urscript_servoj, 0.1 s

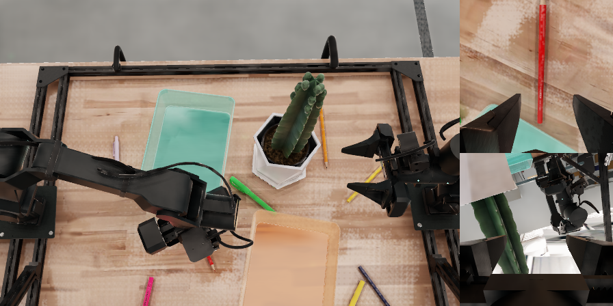R joints -11 2 1 0 -9 16, 23 -219 200, 5 100 -3, -96 6 28, 80. L joints -3 111 83 -58 -2 56, -57 92 86, 3 -6 -100, -40 91 -6, 40. Camera -269 21 980, 39 -1 -92, -2 -100 0
servoj([-0.1967, 0.0320, 0.0191, -0.0068, -0.1579, 0.2859]) # right
rq_move(0) # right
servoj([-0.0563, 1.9333, 1.4489, -1.0208, -0.0298, 0.9860]) # left
rq_move(127) # left

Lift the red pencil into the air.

servoj([-0.0548, 1.9458, 1.4436, -1.0102, -0.0348, 0.9890]) # left
rq_move(145) # left
